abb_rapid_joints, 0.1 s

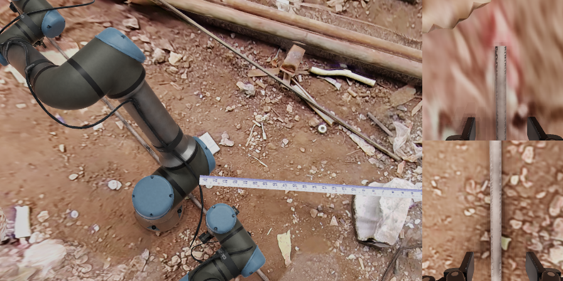R joints 2 -96 -134 -38 89 174, 119 124 19, 0 0 -100, -99 -15 0, 57. L joints 12 -127 -86 -58 91 3, -9 971 20, 0 0 -100, 99 15 0, 57. Camera 9 -2 1608, 15 23 -96, 84 -55 0
T_ROB_R: MoveAbsJ [2.2,-95.9,-134.4,-38.1,89.3,173.5], vmax, fine, tool0;
T_ROB_R: g_MoveTo 57.0;
T_ROB_L: MoveAbsJ [11.5,-126.8,-86.3,-58.3,91.0,2.8], vmax, fine, tool0;
T_ROB_L: g_MoveTo 57.0;

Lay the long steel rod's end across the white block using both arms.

T_ROB_R: MoveAbsJ [2.1,-96.8,-134.6,-37.0,89.3,173.4], vmax, fine, tool0;
T_ROB_R: g_MoveTo 52.8;
T_ROB_L: MoveAbsJ [11.6,-127.2,-86.7,-57.7,91.0,2.9], vmax, fine, tool0;
T_ROB_L: g_MoveTo 52.8;
